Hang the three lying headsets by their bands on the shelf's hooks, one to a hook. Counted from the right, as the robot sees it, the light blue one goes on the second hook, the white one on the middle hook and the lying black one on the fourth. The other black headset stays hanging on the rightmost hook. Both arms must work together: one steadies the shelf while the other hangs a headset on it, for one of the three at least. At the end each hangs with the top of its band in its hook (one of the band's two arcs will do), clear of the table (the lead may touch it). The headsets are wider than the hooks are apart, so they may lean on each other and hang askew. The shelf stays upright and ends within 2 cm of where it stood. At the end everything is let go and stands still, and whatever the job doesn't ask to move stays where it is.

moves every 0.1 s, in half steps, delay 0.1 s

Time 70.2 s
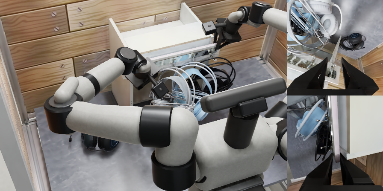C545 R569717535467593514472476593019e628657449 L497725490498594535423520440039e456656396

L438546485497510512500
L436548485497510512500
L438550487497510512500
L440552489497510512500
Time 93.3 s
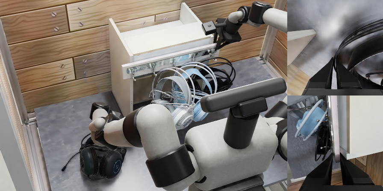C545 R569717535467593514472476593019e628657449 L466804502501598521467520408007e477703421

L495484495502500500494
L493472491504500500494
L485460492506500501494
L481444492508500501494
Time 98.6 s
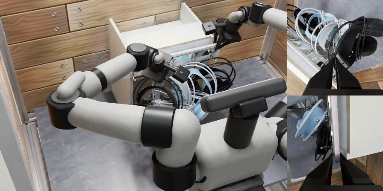C545 R569717535467593514472476593019e628657449 L516715488518593531451536421006e457653398

hold
L498500504
L499500510496500500495
L502498514
L505500511496500498495
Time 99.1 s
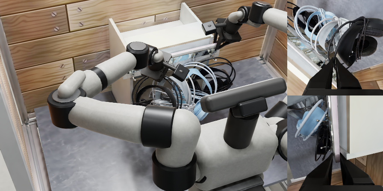C545 R569717535467593514472476593019e628657449 L515715490517594530452535419006e458653398

L507504507
L504504504
L503504506
L503504508496502500495
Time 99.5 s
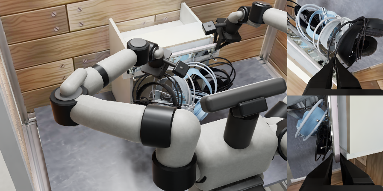C545 R569717535467593514472476593019e628657449 L515715492517594529452534419006e459654401

L503504512
L505504511496502498495
R500498504 L505502511
L503500512
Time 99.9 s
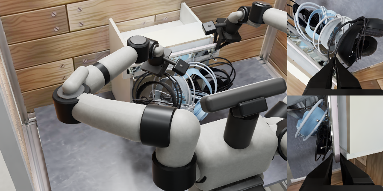C545 R569717535467593514472476593019e628657449 L515715494517595526452531418006e460654403

L505502509500500498495
L503502512498500498495
L504500516
L504500516498500498495
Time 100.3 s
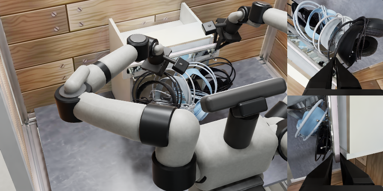C545 R569717535467593514472476593019e628657449 L515716495517596524452529417006e461655405

L506498515
L506498515500500498495
L506498515498500498495
L506498515496500498495
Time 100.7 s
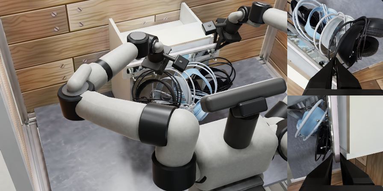C545 R569717535467593514472476593019e628657449 L515716497517596522453527416006e462657407

L505496511
L503500508502504498495
L501504506504506500495
L496510504504506500495
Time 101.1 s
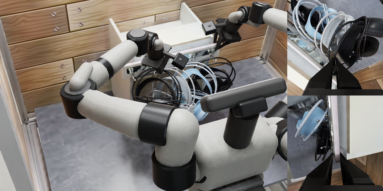C545 R569717535467593514472476593019e628657449 L515716499517597519452525416006e463657409

L495512505504508500495
L493512505504506502495
L491512505504504502495
L492512503504506502495
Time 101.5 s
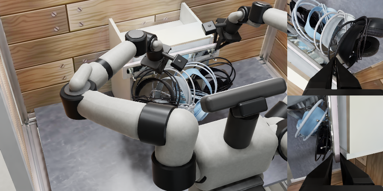C545 R569717535467593514472476593019e628657449 L515717499518596520448527419006e463658409

L490516501504506502495
L488516503504506502495
L488516501
L492514499
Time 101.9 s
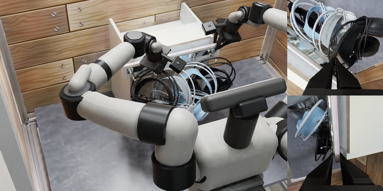C545 R569717535467593514472476593019e628657449 L514718500518596522445528421006e462659409

L496512498
L496512498
L498512498
L498514498
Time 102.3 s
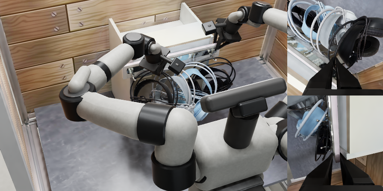C545 R569717535467593514472476593019e628657449 L514720500518596522445528421006e462659409

L498514500
L498512500
L496512500
L498514498
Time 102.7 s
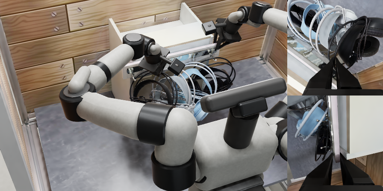C545 R569717535467593514472476593019e628657449 L513720500518596522445528421006e462660409

L498514498
L498514498
L498512500
L500510500
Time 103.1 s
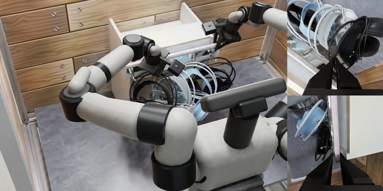C545 R569717535467593514472476593019e628657449 L513721500517596522445528421006e462660409

L498510498
L498508498
L500508498
L500508500
L498508500
L498508498
L498508498
L500508500
L500508500
L498508498
L498508498
L500508498
L500508500
L500508500
L500506498
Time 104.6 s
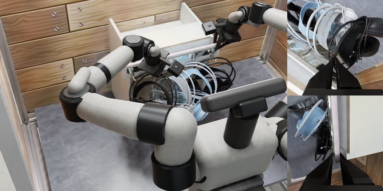C545 R569717535467593514472476593019e628657449 L513722500517596522445528421006e462660409

L498506498
L500506498
L500506500
L500506500
L500506498
L500506498
L500506498
L500506500
L500506500
L500504498500502500534
L500504500500500500535
L500504500500500500526
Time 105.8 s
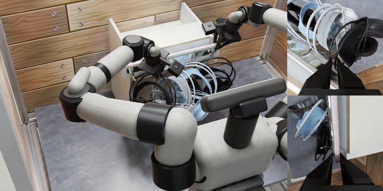C545 R569717535467593514472476593019e628657449 L513722500517596522445528422013e462660409

L500504500500500500507
L500504498
L500504498
L500504498
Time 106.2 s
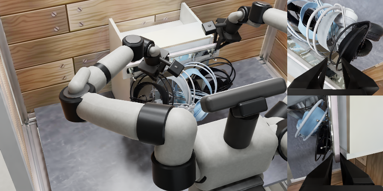C545 R569717535467593514472476593019e628657449 L513722500517596522445528421039e462660409

L500504500
L500504500
L500504498
L500504498
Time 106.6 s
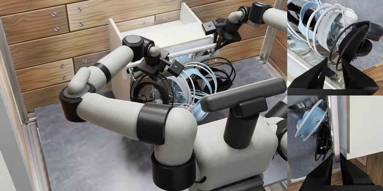C545 R569717535467593514472476593019e628657449 L513722500517596522445528422039e462660409

L500504500
L500504500
L500504498
L500504498
L498504500
L500504500
L500504498
L500504498
L500504498
L500504500
L500504500
L500504498
L500504498
L498504500
L500504500
L500504498
L500504498
L500504500
R500498502502500500521 L500504500
R500498502502500500521 L500504498
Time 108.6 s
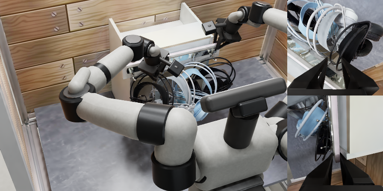C545 R569717535467593515472475593021e628657449 L513722500517596522445528422039e462660409

R500500500500500500516 L500504498
L500504498
L500504498
L500504500
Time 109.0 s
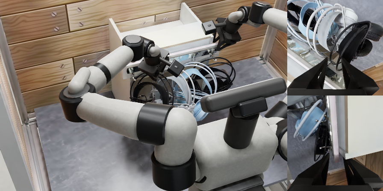C545 R568716536467593516472475593038e629656449 L513722500517596522445528422039e462660409

L500504500
R507484495 L497486494
R511470495 L493470491
R517450492 L488446485
R523438491 L484428482
R525434489 L484420480
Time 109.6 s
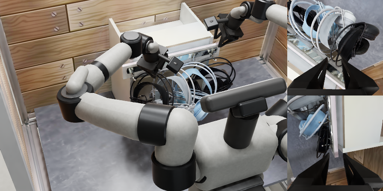C545 R570710534466593515471475592038e630655447 L512715498518596523446529421039e461657407

R527436491 L486424480
R519462494 L490458485
R510490499 L497486492
R506504499 L501502494
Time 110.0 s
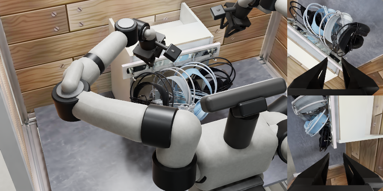C545 R573699533466593516471473592038e633652444 L509702497517595524446530422039e460651402

R506506497 L503504494
R506506497 L503504494
R506506499 L501504494
R506506499 L501504494
R506504499 L503504494
R506504499 L503504494
R506506499 L501504494
R506504499 L503504494
R506504499 L503504494
R506504499 L503504494
R506506499 L503506494
R506506499 L503504494
R506504499 L501504494
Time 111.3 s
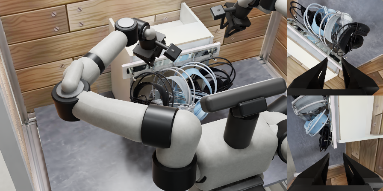C545 R573699533466593516471473592038e633652444 L509702497517595524446530422039e460651402

R504504500 L502504496
R504504500 L502504496
R504504500 L502504496
R504504500 L502504496
R504504500 L502504496
R504504500 L502504496
L502504496
L502502496
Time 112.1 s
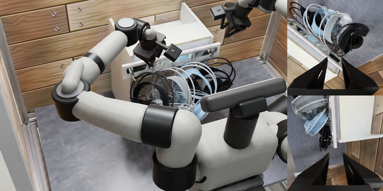C545 R573699533467593516472474592038e633652444 L509702496517596524445529422039e460651402

hold
hold
hold
hold
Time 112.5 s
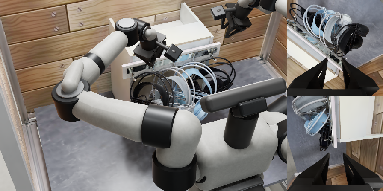C545 R573699533467593516472474592038e633652444 L510702496518596524445529422039e460651402

hold
hold
hold
hold
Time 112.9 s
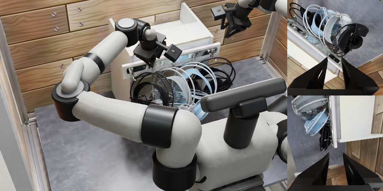C545 R573699533467593516472474592039e633652444 L509703496517596523445529422039e460651402

hold
hold
hold
hold
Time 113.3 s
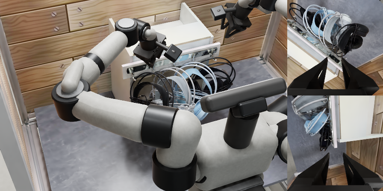C545 R573699533467593516472474592039e633652444 L509703496517596523445529422039e460651402

hold
hold
hold
hold
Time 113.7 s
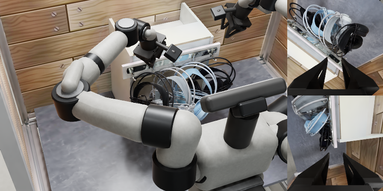C545 R573699533467593516472474592039e633652444 L509703496517596523445529422039e460651402

done
